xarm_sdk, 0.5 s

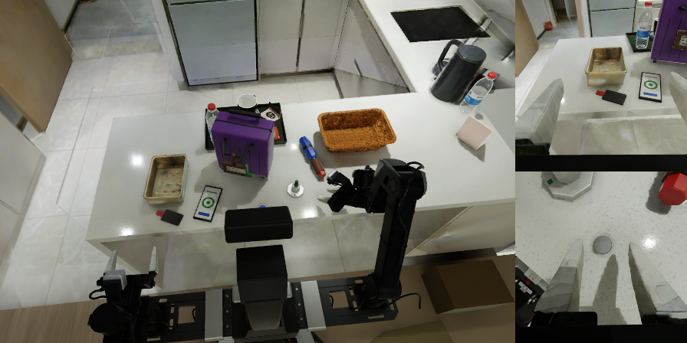R 361 -270 38, 55 46 -70, 65 -76 1, 41. L 123 331 241, 100 -3 -3, -3 -100 1, 99. Camera -155 9 1018, 55 -3 -83, -9 -100 -2
right.set_servo_cartesian([360.9, -270.3, 38.1, 178.9, -45.9, 41.2])
right.set_gripper_position(348)
left.set_servo_cartesian([122.7, 331.2, 240.8, 164.2, -88.2, 14.0])
left.set_gripper_position(850)

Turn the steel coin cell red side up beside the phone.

right.set_servo_cartesian([365.0, -261.8, 10.5, 179.9, -44.8, 40.0])
right.set_gripper_position(340)
